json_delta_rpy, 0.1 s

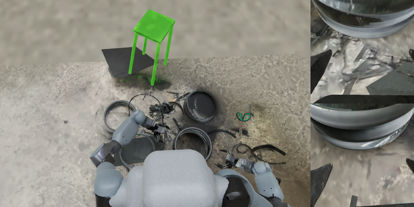R 161 -369 67, 33 66 -67, 90 -44 1, 101. L 319 -36 64, -33 -66 -68, -90 44 0, 101. Camera 55 38 1460, 35 0 -94, -4 -100 -2

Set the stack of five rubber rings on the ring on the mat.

{"right": {"position": {"x": 4.1, "y": 10.3, "z": -8.2}, "rotation": {"roll": 0.0, "pitch": 0.1, "yaw": 0.2}}, "left": {"position": {"x": -3.9, "y": -7.4, "z": -9.9}, "rotation": {"roll": 0.5, "pitch": -0.2, "yaw": 0.0}}}
